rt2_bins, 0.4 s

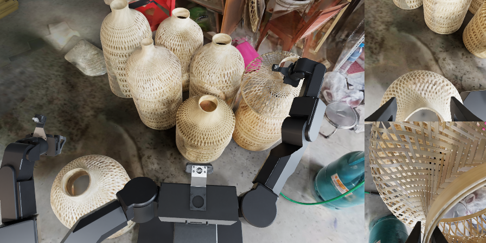R 618 -426 836, 36 -7 -93, 87 -34 36, 9. L 178 535 937, 65 -3 -76, -5 -100 -1, 49. Camera -149 46 1683, 51 3 -86, 7 -100 0

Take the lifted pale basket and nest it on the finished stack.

0 97 139 162 125 130 128 255 166 104 145 129 129 106 128
